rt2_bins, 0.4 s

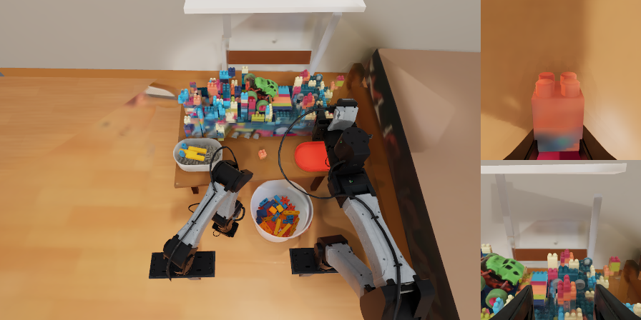R 349 -212 365, 100 0 -1, 0 -100 0, 42. L 188 98 -276, 8 -3 -100, -45 -90 -1, 24. Camera -131 46 927, 50 -2 -87, -3 -100 0

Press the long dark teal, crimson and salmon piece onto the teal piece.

0 128 128 128 128 128 128 142 126 127 152 128 128 128 255
